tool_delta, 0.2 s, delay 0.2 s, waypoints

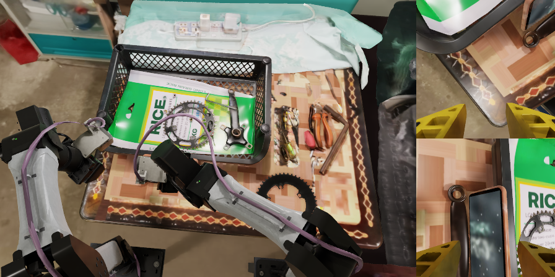R -107 760 227, -48 78 39, 12 -38 92, 50. L -289 728 225, 16 97 19, 77 0 -64, 35. Camera 868, 2 92 38, 100 -2 0

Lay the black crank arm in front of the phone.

R467499438524444513510 L500500499500500500501
